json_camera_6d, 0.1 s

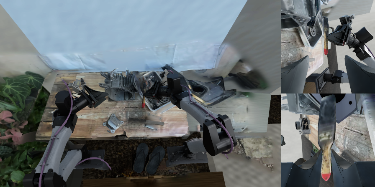R 31 6 873, -79 -14 60, 52 35 78, 16. L -193 14 779, 68 -52 52, 36 -38 -85, 63. Camera 925, 0 -51 -86
{"right": {"position": [0.031, 0.006, 0.873], "rotation": [0.317, -0.926, 0.206, 0.525, 0.352, 0.775], "gripper": 0.016}, "left": {"position": [-0.193, 0.014, 0.779], "rotation": [-0.640, -0.765, 0.071, 0.358, -0.379, -0.853], "gripper": 0.063}}

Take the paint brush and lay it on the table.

{"right": {"position": [0.013, 0.022, 0.817], "rotation": [0.279, -0.912, 0.301, 0.296, 0.380, 0.876], "gripper": 0.001}, "left": {"position": [-0.157, 0.030, 0.768], "rotation": [-0.610, -0.756, 0.236, 0.197, -0.434, -0.879], "gripper": 0.064}}
